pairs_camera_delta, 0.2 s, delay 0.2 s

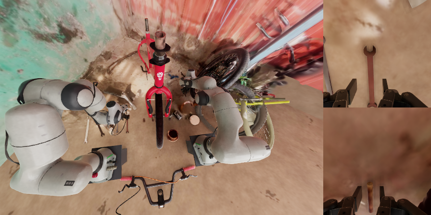R 315 -201 1230, 4 53 85, 93 -32 16, 32. L -402 131 1002, -3 45 89, 99 -9 8, 45. Camera 1106, 6 -31 -95

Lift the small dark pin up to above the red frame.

R: position x=+0 y=+1 z=+2 rotation rx=+0.5 ry=-0.4 rz=+0.5 grip=+1 | L: position x=-2 y=-8 z=-47 rotation rx=-1.7 ry=-0.3 rz=+0.0 grip=-1
